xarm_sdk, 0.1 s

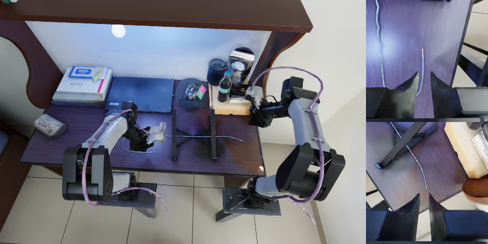R 277 -235 175, 31 56 -77, 87 -50 -1, 15. L 183 208 63, 2 -44 -90, -100 -9 2, 21. Camera -152 29 854, 52 2 -86, 5 -100 1
right.set_servo_cartesian([277.4, -235.3, 174.6, -179.2, -39.7, 59.8])
right.set_gripper_position(149)
left.set_servo_cartesian([182.8, 208.3, 62.8, 178.8, -26.4, -84.2])
left.set_gripper_position(209)

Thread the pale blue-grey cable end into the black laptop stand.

right.set_servo_cartesian([277.4, -235.3, 174.8, -179.3, -39.7, 59.8])
right.set_gripper_position(155)
left.set_servo_cartesian([185.7, 210.7, 62.2, 179.5, -25.5, -85.4])
left.set_gripper_position(214)
